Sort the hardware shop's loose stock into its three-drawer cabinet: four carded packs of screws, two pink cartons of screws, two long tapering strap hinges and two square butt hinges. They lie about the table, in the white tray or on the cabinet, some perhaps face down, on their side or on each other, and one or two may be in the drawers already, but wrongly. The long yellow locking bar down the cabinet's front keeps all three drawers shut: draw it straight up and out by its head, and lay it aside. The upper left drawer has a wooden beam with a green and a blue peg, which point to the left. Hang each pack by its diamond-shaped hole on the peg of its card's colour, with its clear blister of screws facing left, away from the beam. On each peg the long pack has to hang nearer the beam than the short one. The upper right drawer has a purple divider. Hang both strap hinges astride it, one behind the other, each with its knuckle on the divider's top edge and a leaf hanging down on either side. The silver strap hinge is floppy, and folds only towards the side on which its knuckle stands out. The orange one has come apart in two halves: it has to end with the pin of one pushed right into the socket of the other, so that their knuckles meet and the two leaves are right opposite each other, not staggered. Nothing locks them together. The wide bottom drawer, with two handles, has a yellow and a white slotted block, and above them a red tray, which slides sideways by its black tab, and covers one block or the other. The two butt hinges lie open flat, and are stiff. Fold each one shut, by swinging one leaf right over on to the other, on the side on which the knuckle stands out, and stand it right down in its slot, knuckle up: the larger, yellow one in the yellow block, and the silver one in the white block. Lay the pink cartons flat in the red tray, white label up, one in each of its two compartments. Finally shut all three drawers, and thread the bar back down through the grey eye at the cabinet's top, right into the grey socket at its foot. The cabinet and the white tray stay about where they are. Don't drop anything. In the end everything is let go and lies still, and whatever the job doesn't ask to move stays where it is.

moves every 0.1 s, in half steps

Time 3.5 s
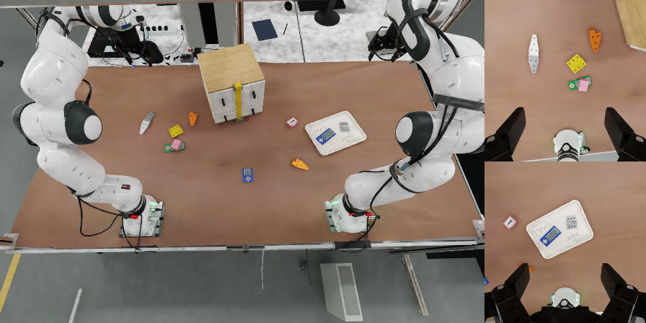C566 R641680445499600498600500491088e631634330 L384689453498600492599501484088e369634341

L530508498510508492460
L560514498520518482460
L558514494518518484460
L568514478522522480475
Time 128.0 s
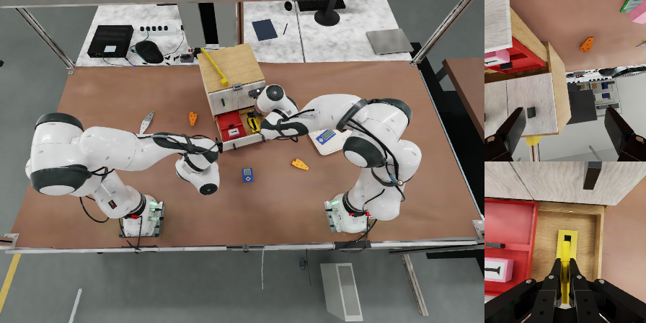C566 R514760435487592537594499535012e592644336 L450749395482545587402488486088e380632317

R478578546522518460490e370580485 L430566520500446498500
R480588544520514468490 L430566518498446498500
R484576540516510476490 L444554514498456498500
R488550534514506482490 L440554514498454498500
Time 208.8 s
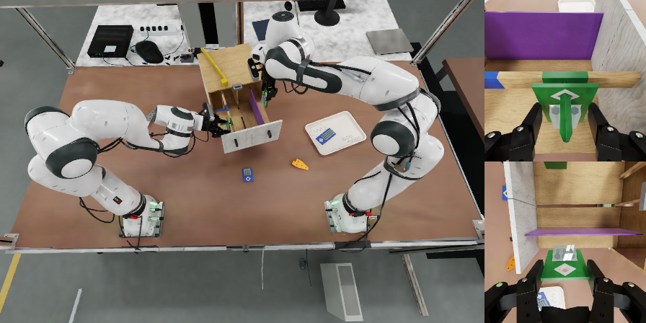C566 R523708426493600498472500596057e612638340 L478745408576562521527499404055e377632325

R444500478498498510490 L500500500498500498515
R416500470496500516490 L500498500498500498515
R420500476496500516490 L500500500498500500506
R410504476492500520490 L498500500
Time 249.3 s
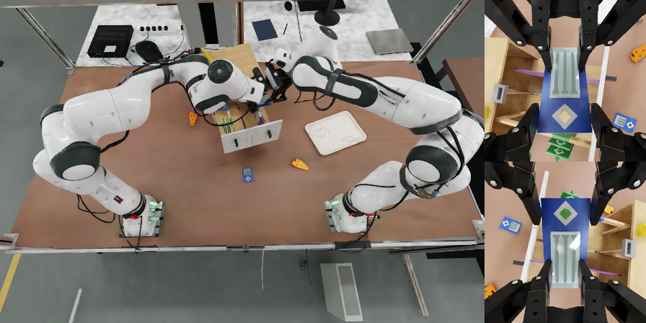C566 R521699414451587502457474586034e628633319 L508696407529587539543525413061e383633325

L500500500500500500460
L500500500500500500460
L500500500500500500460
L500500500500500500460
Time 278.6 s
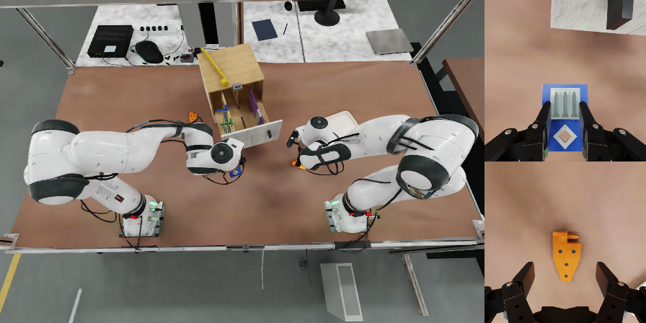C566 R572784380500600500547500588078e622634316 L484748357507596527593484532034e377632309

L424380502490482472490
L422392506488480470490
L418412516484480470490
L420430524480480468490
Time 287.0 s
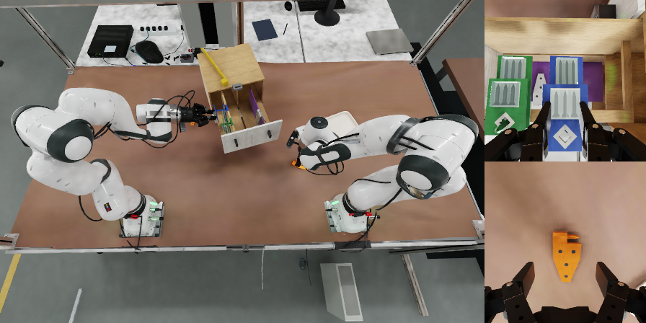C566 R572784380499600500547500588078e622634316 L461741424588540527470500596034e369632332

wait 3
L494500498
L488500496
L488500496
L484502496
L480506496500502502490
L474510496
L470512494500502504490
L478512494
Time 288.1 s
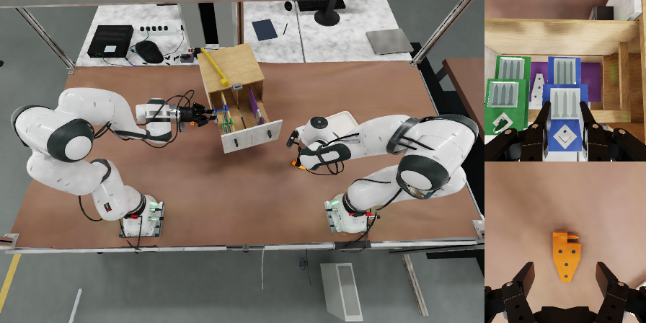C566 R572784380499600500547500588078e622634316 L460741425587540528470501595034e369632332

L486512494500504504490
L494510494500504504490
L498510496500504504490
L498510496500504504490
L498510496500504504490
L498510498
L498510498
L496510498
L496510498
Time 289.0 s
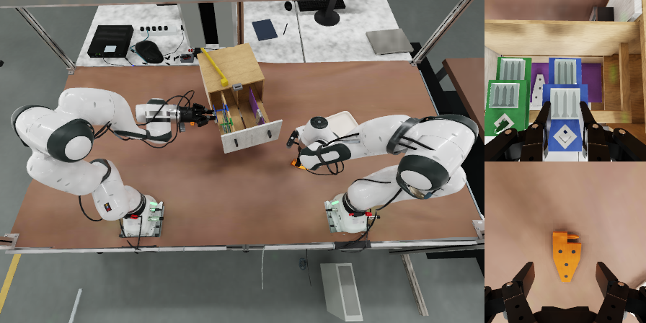C566 R572784380499600500547500588078e622634316 L460742424587541527470500596034e369632332

L502510500
L508508504
L514508506
L518506508
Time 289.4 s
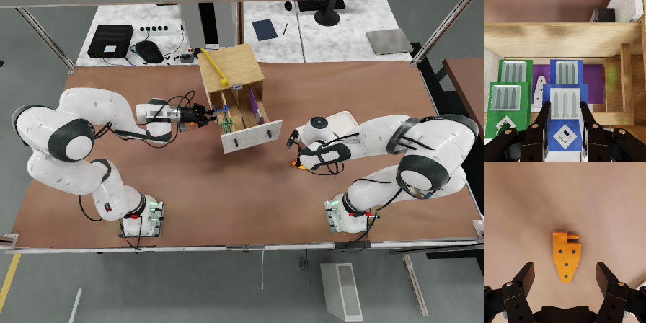C566 R572784380499600500547500588078e622634316 L461742424587541526471500596034e370632332

L522506510
L524508512
L522506512
L524508512
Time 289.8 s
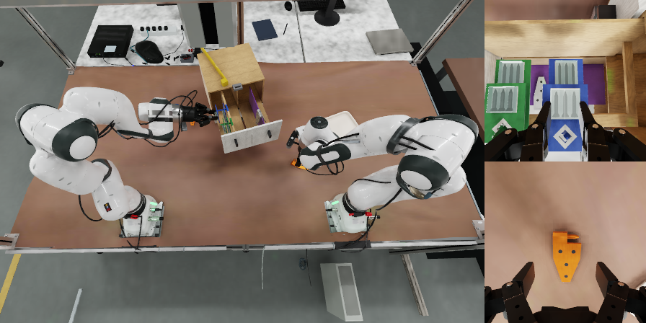C566 R572784380499600500547500588078e622634316 L463742425587542525473499596034e372632333

L524508510
L524508510
L520508508
L516506506
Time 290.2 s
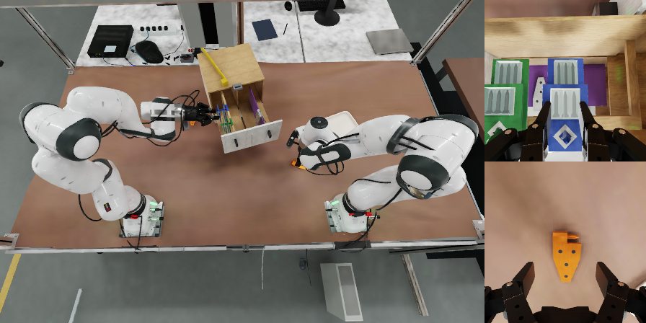C566 R572784380499600500547500588078e622634316 L465743426587543525473498596034e374633334

L512506504
L510506504498496498490
L508506504498494498490
L508506504498494498490
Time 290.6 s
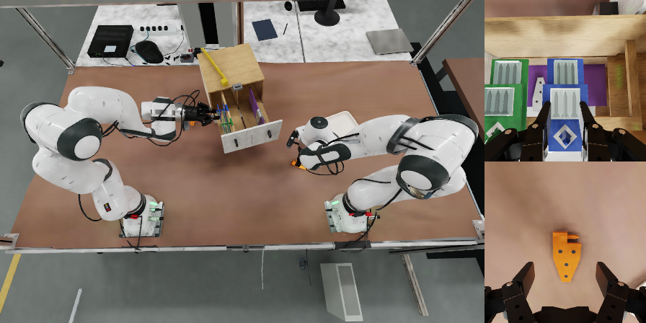C566 R572784380499600500547500588078e622634316 L465743426587542525473499596034e374633334

L508504504
L506504502
L502504502
hold
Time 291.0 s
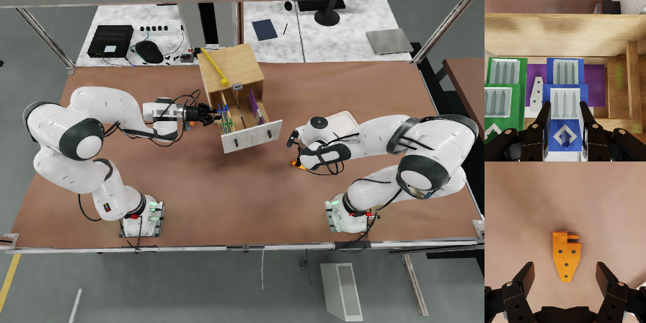C566 R572784380499600500547500588078e622634316 L467743426587542526471500596034e375633334

hold
hold
hold
L498500498502502500514
L498500498502502500514
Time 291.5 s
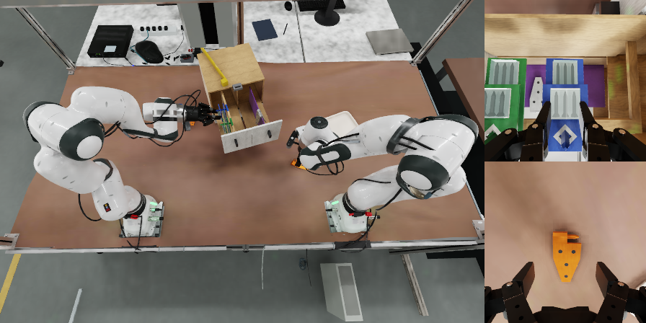C566 R572784380499600500547500588078e622634316 L467743427587542527471500596037e376633334

L498500498500502500514
L498500498500500500509
hold
L498496500
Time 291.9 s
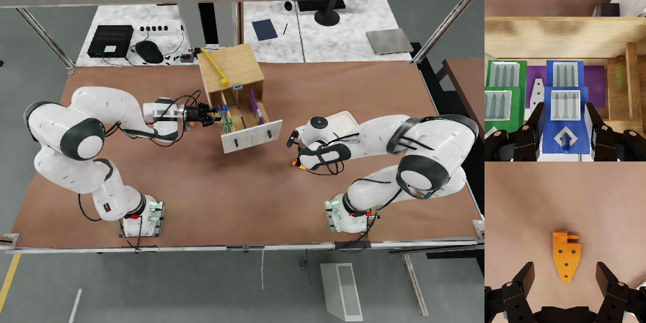C566 R572784380499600500547500588078e622634316 L466744426587543527471500596048e375633334

L498496500
L498496500
L498496500
L498496500
L498496500
L498496500
L498496500
L472482492
L446470484
L422458476
L426454470
L420456470502510500530
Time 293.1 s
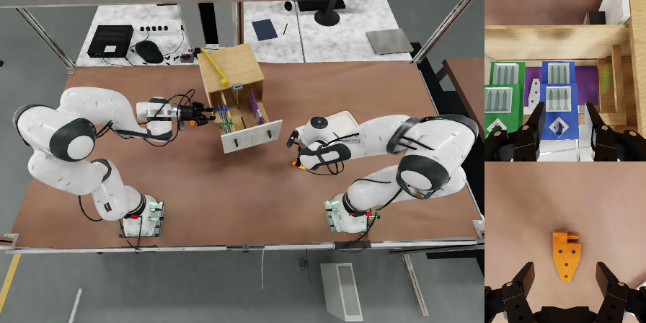C566 R572784380499600500547500588078e622634316 L459742426586543528470497595049e369632332

L420464470504518504530
L428486486508526512529
L440502500510534516516
L458520510512540520500
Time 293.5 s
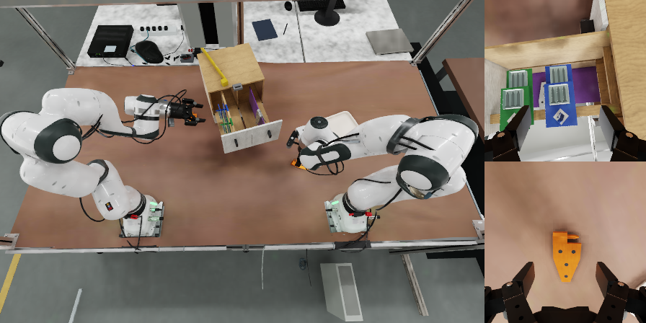C566 R572784380499600500547500588078e622634316 L448740425586547520483489598078e363632329

L468532522512542524500
L472544534514544528500
L474558544514546532500
L474566548516548534500
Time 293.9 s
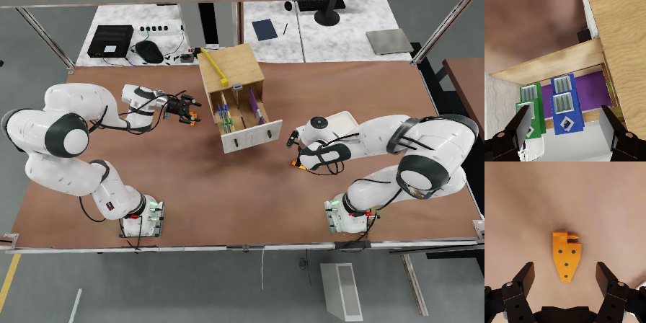C566 R572784380499600500547500588078e622634316 L444743428583555508504480598078e366632333

L472570550518548534500
L468572550518548534500
L466570548518548534500
L464566546518548536500
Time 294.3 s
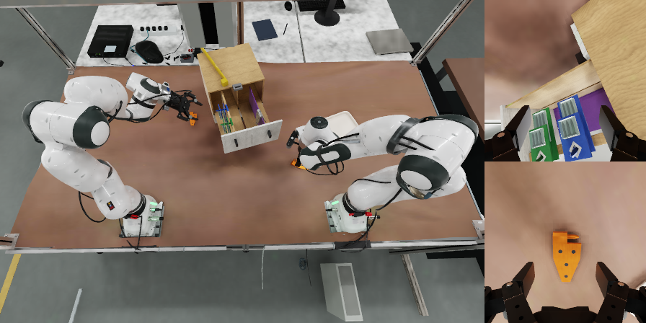C566 R572784380499600500547500588078e622634316 L440751434574567498529471591078e376635341

L462564546518548536500
L462560546516550534500
L460560546516550534500
L458562546516550534500
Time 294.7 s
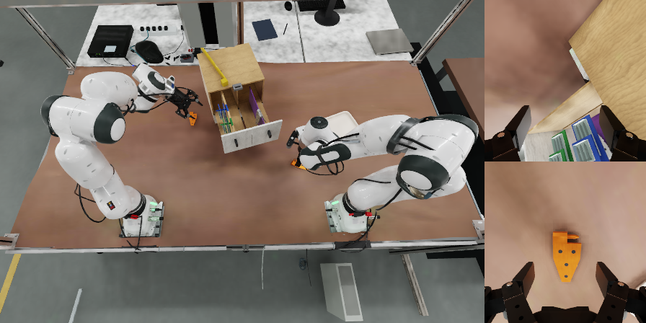C566 R572784380499600500547500588078e622634316 L436757440562578490553468579078e384639347

L458562548516548536500
L458562546516548536500
L458560546516548536500
L458560544516548536500e542540546
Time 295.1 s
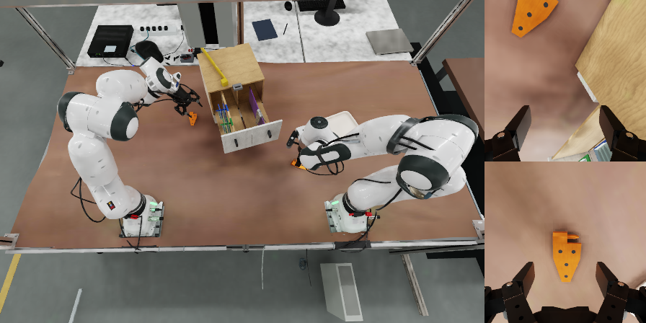C566 R572784380499600500547500588078e622634316 L432764446547587487573470561078e391643353

L460558544518548536500e540540542
L460558548518548534500
L458558550520548534500
L456558552520548536500
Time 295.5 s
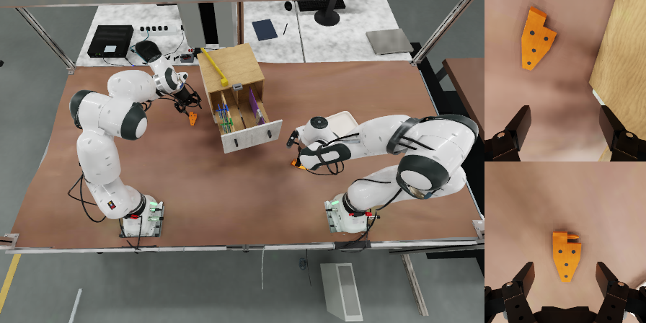C566 R572784380499600500547500588078e622634316 L428771451531594488589476540078e395647356

L456558554520546536500
L460554550518544534500
L464548546516540532500
L470542540514534528500
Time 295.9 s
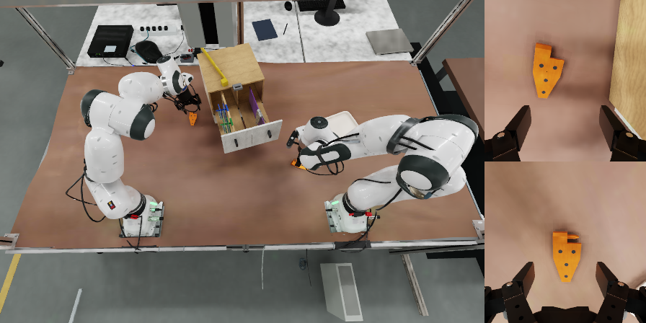C566 R572784380499600500547500588078e622634316 L423778456517598492597485519078e400651359

L476530530510524522500
L478526526508520520500
L478522522508518520500
L476520524508518518500
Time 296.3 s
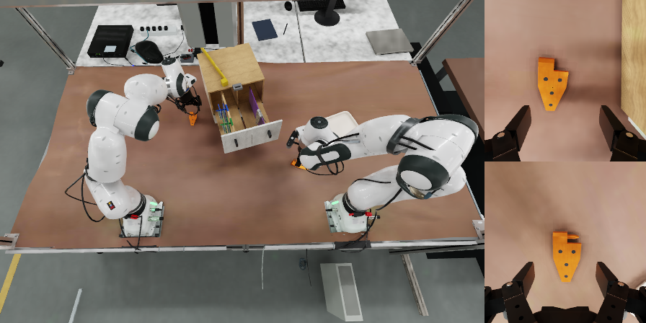C566 R572784380499600500547500588078e622634316 L422781459511599495599490510078e402653360

L478520524508518518500
L476520522506518518500
L476522522506518520500
L480518520506514518500
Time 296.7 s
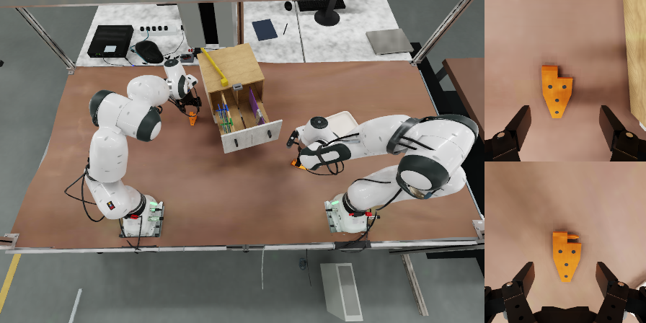C566 R572784380499600500547500588078e622634316 L420783461506600498600494502078e403654361

L482514518504510514500
L484510514502506512500
L484506512502506510500
L484506512502504510500
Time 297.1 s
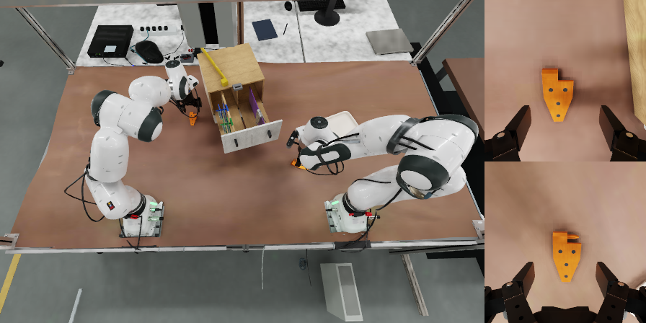C566 R572784380499600500547500588078e622634316 L420784461505600499600495500078e404655361

L484506512502504510500
L486506510500502510500
L492504508500502506500
L496504504
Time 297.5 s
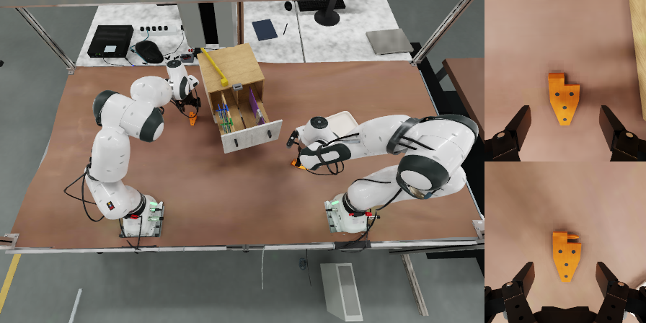C566 R572784380499600500547500588078e622634316 L418784463501600500600499498078e405656361

hold
hold
L500496496
L500496496
L502496496
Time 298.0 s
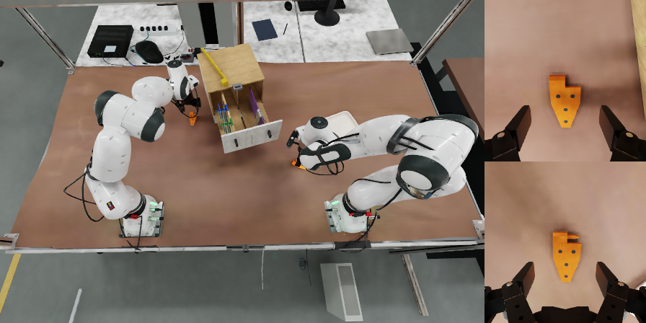C566 R572784380499600500547500588078e622634316 L418785463500600500600500498078e406656362

L502496496
L502496496
L502498496
L500498498
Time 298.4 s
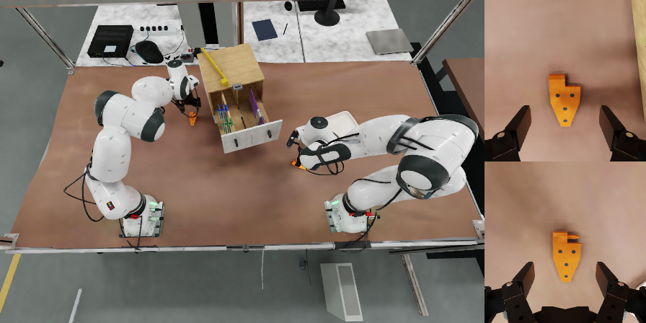C566 R572784380499600500547500588078e622634316 L418785463500600499600500498078e406656362

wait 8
R498522502 L500518498
R496542504500504500500 L500540496
R496560504 L500558496
R498572504498504496500 L500576498
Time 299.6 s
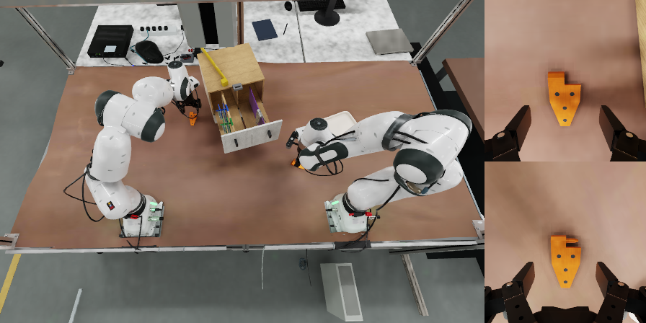C566 R572788380499600501548500588078e619634321 L418787462500600498600500498078e406657362

R498564502 L500574504
R494550502 L500566508
R490536504 L504556510
R488526504 L506546512504498496500
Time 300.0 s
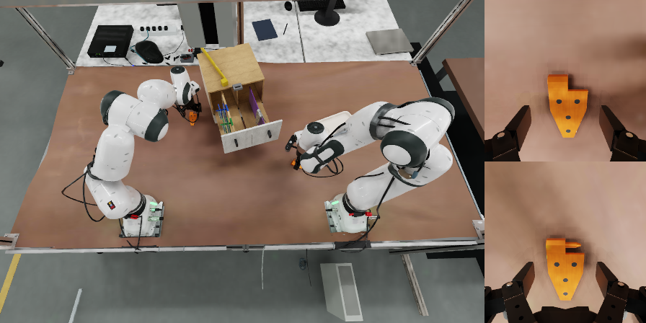C566 R573796380500600499549501587078e615635333 L417794461498600498600502498078e407660364

R490514504 L508536514504498494500
R492506504 L508528514504498494500
R494502504 L508524516504498494500
R494498506 L508522516504498494500
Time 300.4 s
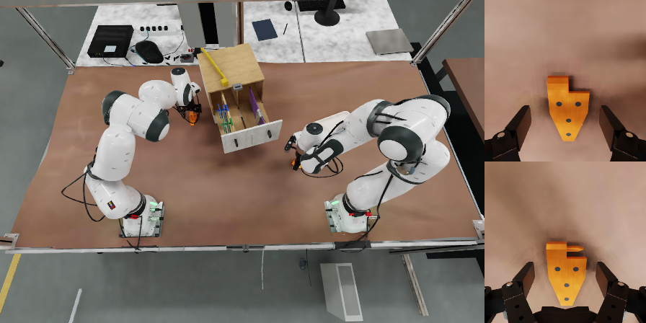C566 R572798380500600499549501587078e615636336 L417795460498600497600502498078e408661365

R494498506 L508520516504498494500
R496498506 L508520516504498494500
R496500504502500500477 L508520514502500496477
R498500502502500500477 L504516510502502498477
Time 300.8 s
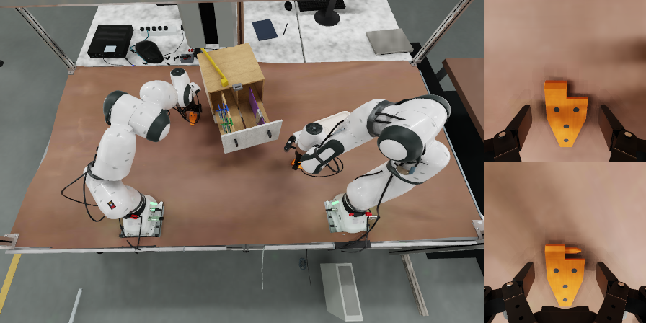C566 R572797381500600500549500587070e615636336 L418797462500600499600500500069e408662366

R498500500500500500478 L504510508502502498478
R498502498500500500494 L502502504500502498494
hold
L500494498
